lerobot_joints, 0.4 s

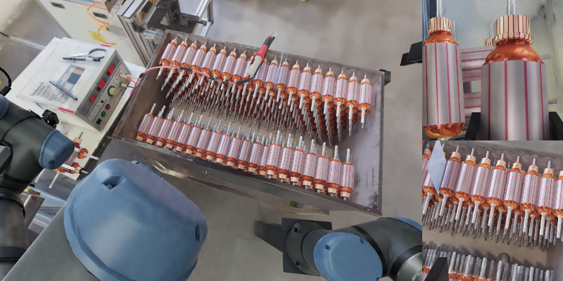R joints -73 -53 -112 -76 81 15, 373 -375 484, 51 -2 -86, -3 -100 1, 88. L joints -27 -65 -145 -36 93 -8, 269 566 213, 14 40 -91, 95 -33 0, 48. Camera 82 -8 793, 34 7 -94, 8 -100 -4
{"right_j1.pos": -73.3, "right_j2.pos": -52.8, "right_j3.pos": -112.1, "right_j4.pos": -75.7, "right_j5.pos": 80.7, "right_j6.pos": 14.7, "right_grip.pos": 100, "left_j1.pos": -27.2, "left_j2.pos": -64.6, "left_j3.pos": -145.0, "left_j4.pos": -35.6, "left_j5.pos": 93.4, "left_j6.pos": -8.4, "left_grip.pos": 55}

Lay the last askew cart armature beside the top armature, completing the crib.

{"right_j1.pos": -73.3, "right_j2.pos": -52.8, "right_j3.pos": -112.1, "right_j4.pos": -75.7, "right_j5.pos": 80.7, "right_j6.pos": 14.7, "right_grip.pos": 100, "left_j1.pos": -25.5, "left_j2.pos": -78.1, "left_j3.pos": -143.0, "left_j4.pos": -24.2, "left_j5.pos": 95.0, "left_j6.pos": -10.8, "left_grip.pos": 9}
